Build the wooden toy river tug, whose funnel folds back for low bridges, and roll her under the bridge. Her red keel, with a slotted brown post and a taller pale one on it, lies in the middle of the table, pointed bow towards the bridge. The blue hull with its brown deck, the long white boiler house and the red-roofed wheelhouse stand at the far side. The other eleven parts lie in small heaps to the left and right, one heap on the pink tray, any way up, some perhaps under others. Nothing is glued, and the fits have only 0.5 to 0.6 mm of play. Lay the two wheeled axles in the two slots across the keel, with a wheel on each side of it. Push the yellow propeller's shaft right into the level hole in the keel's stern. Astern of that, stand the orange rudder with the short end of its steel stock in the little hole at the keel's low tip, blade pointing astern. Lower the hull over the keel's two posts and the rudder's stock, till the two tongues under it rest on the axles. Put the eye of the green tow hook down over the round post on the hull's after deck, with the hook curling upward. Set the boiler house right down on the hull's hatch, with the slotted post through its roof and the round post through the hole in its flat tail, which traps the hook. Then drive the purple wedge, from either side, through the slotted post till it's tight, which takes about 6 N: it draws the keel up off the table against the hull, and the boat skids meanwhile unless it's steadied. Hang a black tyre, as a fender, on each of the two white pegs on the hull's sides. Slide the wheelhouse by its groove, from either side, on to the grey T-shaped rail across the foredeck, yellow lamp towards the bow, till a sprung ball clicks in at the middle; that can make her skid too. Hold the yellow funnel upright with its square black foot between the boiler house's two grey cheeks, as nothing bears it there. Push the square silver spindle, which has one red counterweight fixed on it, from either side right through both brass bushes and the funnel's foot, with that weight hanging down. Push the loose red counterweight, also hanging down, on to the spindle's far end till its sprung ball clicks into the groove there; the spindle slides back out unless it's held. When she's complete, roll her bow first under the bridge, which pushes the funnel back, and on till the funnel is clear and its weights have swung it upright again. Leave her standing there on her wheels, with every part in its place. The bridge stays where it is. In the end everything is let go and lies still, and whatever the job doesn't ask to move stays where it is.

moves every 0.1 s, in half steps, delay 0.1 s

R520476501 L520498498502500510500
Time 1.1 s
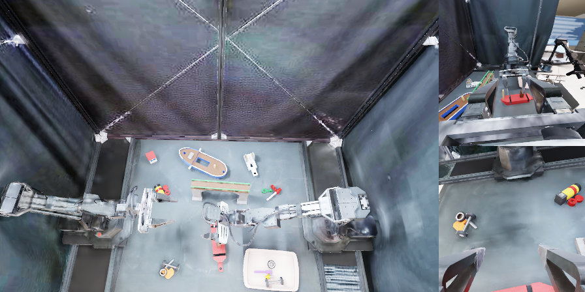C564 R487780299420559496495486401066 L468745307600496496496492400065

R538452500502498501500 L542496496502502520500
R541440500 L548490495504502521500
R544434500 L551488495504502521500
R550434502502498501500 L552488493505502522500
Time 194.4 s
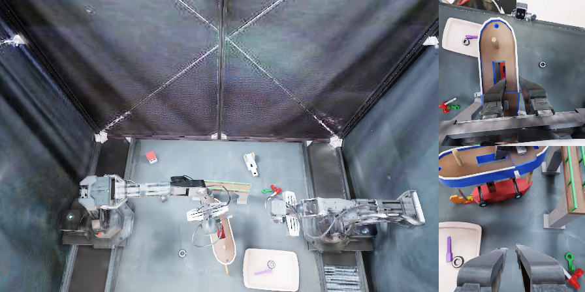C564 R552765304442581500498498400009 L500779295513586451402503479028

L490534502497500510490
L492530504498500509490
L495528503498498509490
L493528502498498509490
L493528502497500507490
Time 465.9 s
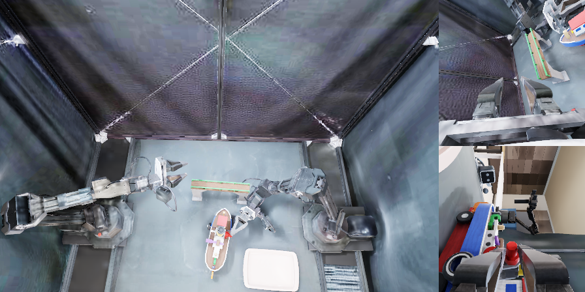C564 R518790291443499418498600500014 L474748348584538539489583445042

L471550539498488534500
L473556530497492536500
L474562525498496537500
L475564521495498537500
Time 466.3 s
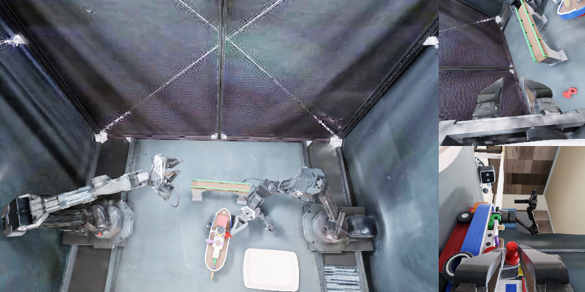C564 R518790291443499418498600500014 L468756353572553544474580446042

L475564518494498536500
L476564511491500537500
L477564507491502537500
L479564504488504537500
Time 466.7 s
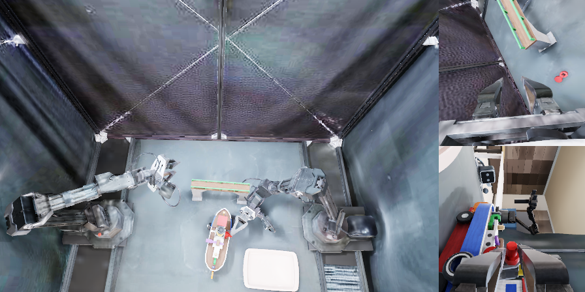C564 R518790291443499418498600500014 L463766356559569543457571445042

L479566501488504537500
L477564497487506536500
L477562494485508534500
L478560490484508533500
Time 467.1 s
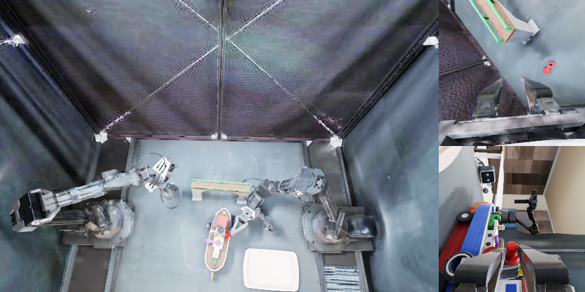C564 R518790291443499418498600501014 L459777355544582536440557443042

L479560488482510532500
L481558485482512532500
L481556482480510531500
L481554479479512532500
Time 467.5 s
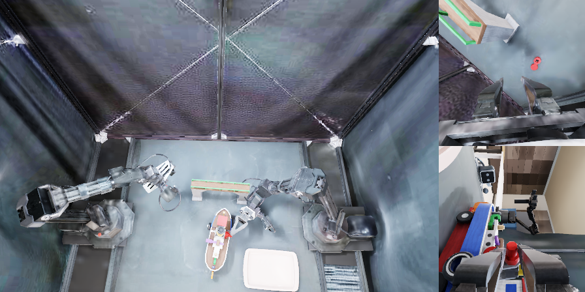C564 R518790291443499418498600501014 L454786353530592526427539444042

L481552479478514531500
L484548479477514528500
L485546477479512526500
L491532485485508519500
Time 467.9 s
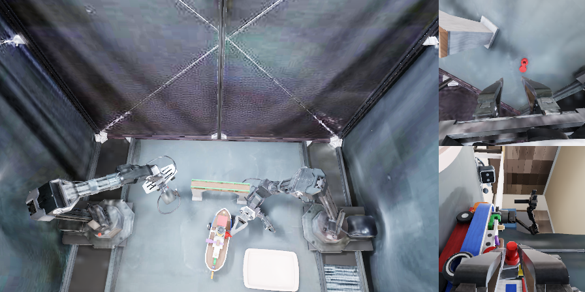C564 R518790291443499418498600501014 L451794349515598512417520447042

L494528485485508516500
L493528484485510516500
L493528484485510516500
L494522488487506513500
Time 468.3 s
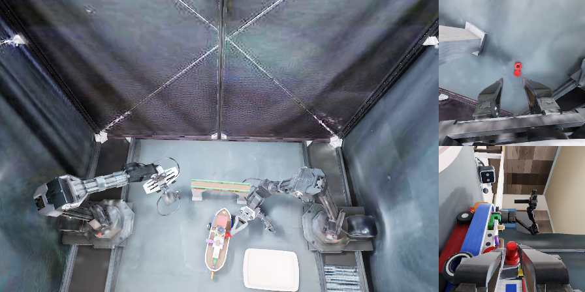C564 R518790291443499418498600501014 L450799346507600504413508452042

L495518491488504511500
L495518491488506511500
L493518489488506511500
L494520488488506511500
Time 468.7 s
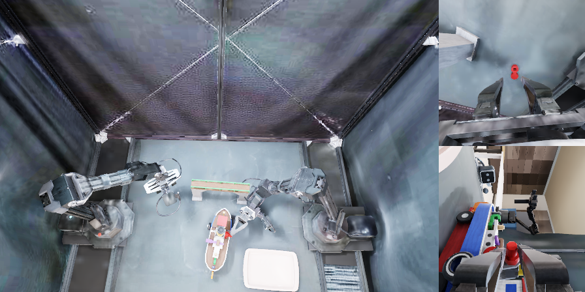C564 R518790291443499418498600501014 L449801344502600498411500455042

L494518488490506510500
L498512493492504507500
L498510496495502506500
L498508499
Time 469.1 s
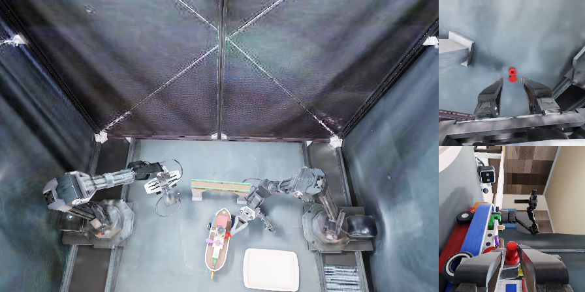C564 R518790291443499418498600501014 L448803343498600494410496457042

L498508499
L498506499
L498506499
L498504499
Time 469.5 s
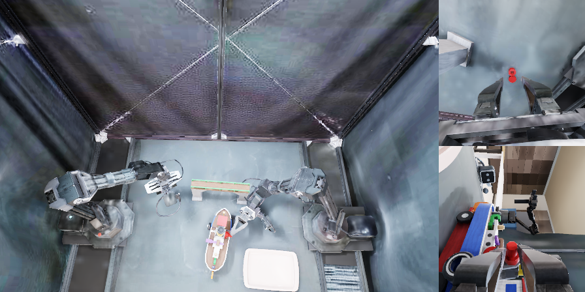C564 R518790291443499418498600501014 L448803343497600493410494457042

hold
hold
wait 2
L500514500500500497500
L498530499
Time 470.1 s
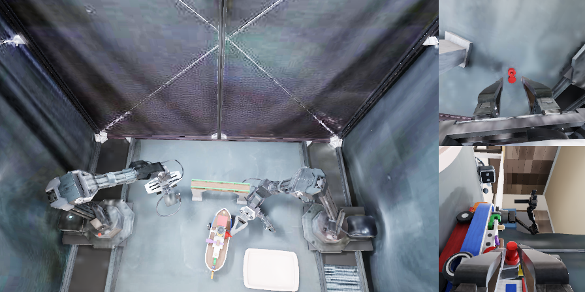C564 R518790291443499418498600501014 L448804343496600492410493458042

L495540496501500498500
L492544494
L491536492
L491528492
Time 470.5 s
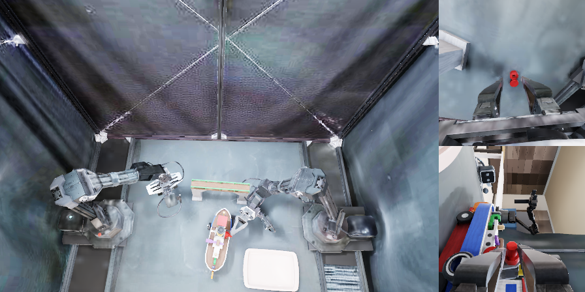C564 R518790291443499418498600501014 L449809343498600493410495458042

L492518491
L492512491
L491508492
L492506494
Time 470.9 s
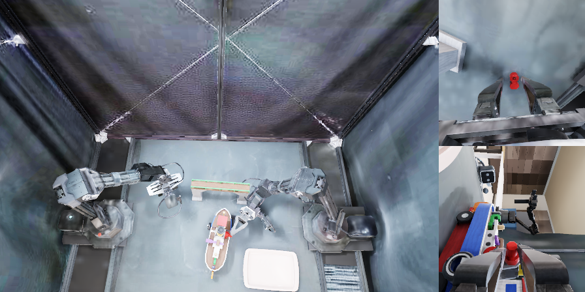C564 R518790291443499418498600501014 L449812343498600494410495457042

L493506492
L493506492
L495504493498500499460
L495502496498500499460
L500500500500500500472
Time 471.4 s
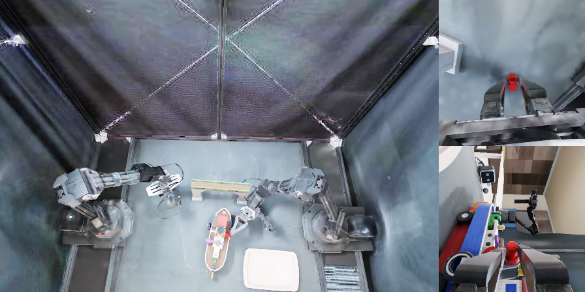C564 R518790291443499418498600501014 L448812343498600493410495458025

L498498499500500500479
L500498500500500500479
L500498500500500500479
L500480500
L500460500
L503444503
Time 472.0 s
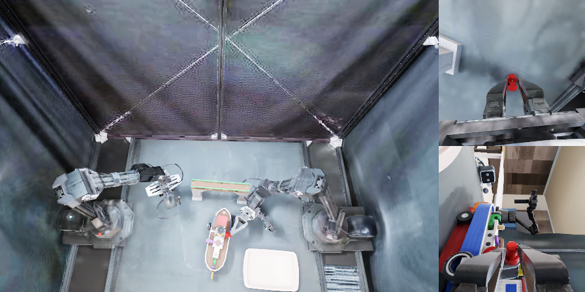C564 R518790291443499418498600501014 L447811342497600492409494458022

L508436506
L509454508
L509474508
L509488508
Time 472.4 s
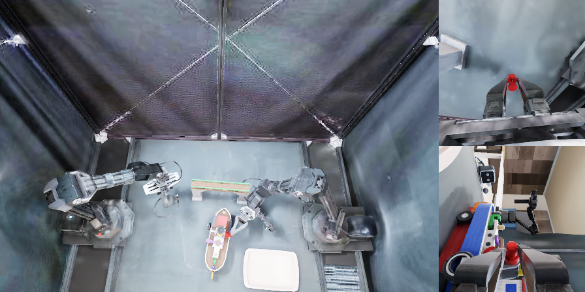C564 R518790291443499418498600501014 L447804341496600492409493459022

L509490508
L509490508
L509490508
L506492505
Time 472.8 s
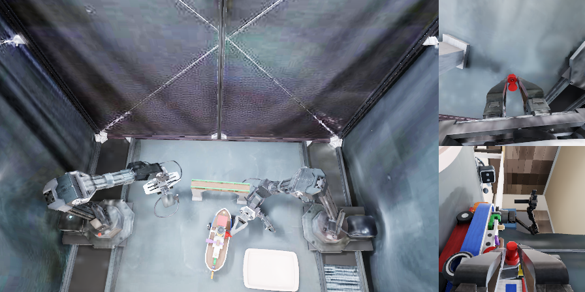C564 R518790291443499418498600501014 L447803342497600492409493459022

L503496503
L503498503
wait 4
L506490505508496491490
L512480510514490483490
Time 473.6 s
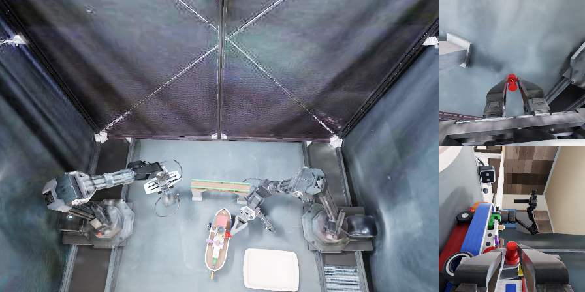C564 R518790291443499418498600501014 L448802343498600493409496458022

L516474513517488475490
L514472511519488474490
L512470510519488474490
L514468509518488471490
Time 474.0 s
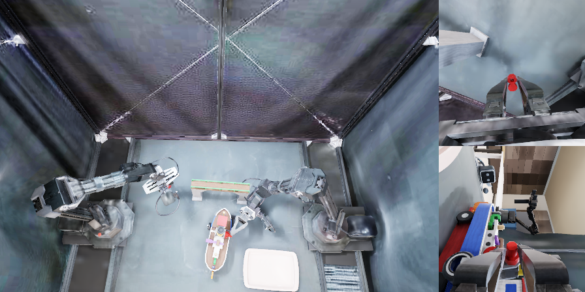C564 R518790291443499418498600501014 L451796346514599505414514451022

L515468507515488471490
L519466508517490470490
L521464506517490470490
L522462505515490469490
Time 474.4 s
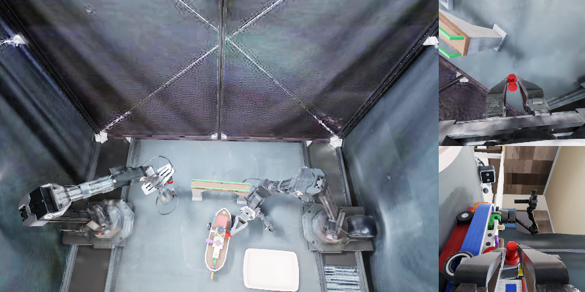C564 R518790291443499418498600501014 L454788349531593518423536447022

L523458503512492469490
L520456504512492469490
L520454501511492468490
L523454498511492468490
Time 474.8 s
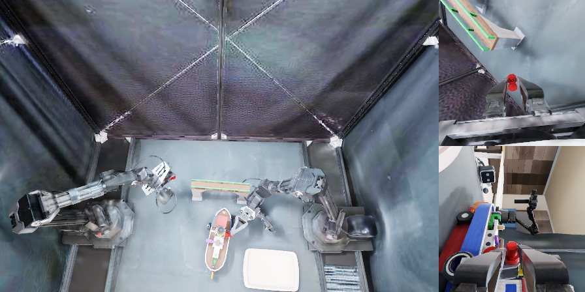C564 R518790291443499418498600501014 L458779350548583528436555446022

L522452495509494466490
L525450492510496465490
L523448490508498465490
L523446488508498465490
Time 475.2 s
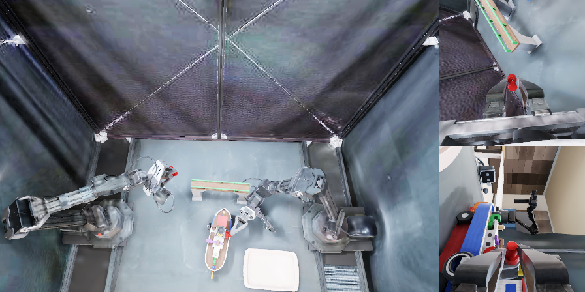C564 R518790291443499418498600501014 L461769350562571535450569448022

L523448485506498464490
L524446480505500463490
L522448476503504464490
L520448472502506466490
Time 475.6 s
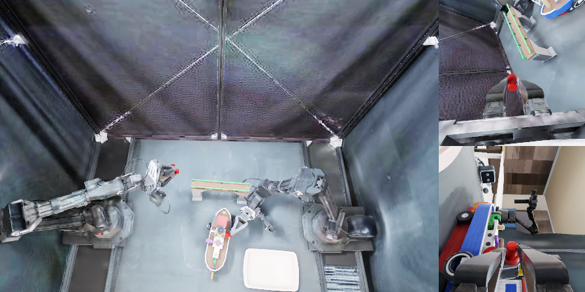C564 R518790291443499418498600501014 L464756348577550539471582451022

L518448468499506463490
L518450465498506465490
L519452461496508463490
L517454457495510465490
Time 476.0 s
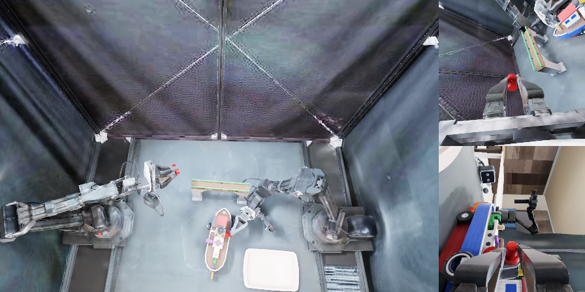C564 R518790291443499418498600501014 L466746343586533538487587452022

L516460451494514467490
L514464447492516468490
L513468446490516468490
L511470445490518468490
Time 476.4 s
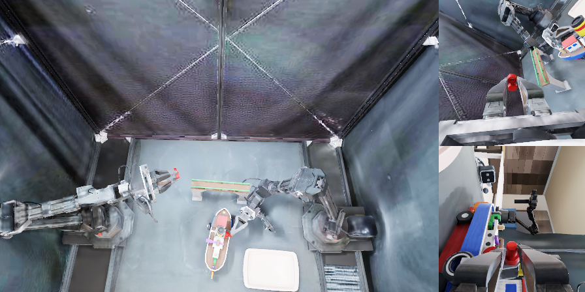C564 R518790291443499418498600501014 L468736335595512529505587450022

L511476442485520470490
L511484439486522473490
L507490437483524476490
L507496434484526479490
